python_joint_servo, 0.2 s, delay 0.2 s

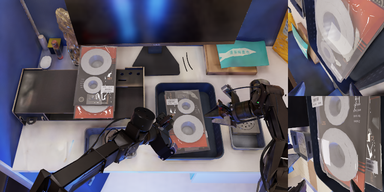R joints -16 113 90 -67 -50 -7, 394 -275 130, 18 74 -65, -9 -64 -76, 50. L joints -42 116 85 -5 6 113, 387 -115 131, 45 -67 -59, -11 62 -78, 51. Camera -7 3 1005, 51 -5 -86, -11 -99 0
right.servo_j([-0.286, 1.977, 1.567, -1.163, -0.870, -0.119])
right.gripper.move(0.050)
left.servo_j([-0.741, 2.020, 1.484, -0.089, 0.110, 1.980])
left.gripper.move(0.051)

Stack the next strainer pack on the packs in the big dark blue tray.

right.servo_j([-0.160, 1.920, 1.562, -0.985, -0.845, 0.121])
right.gripper.move(0.051)
left.servo_j([-0.619, 1.878, 1.432, -0.198, 0.215, 2.101])
left.gripper.move(0.052)
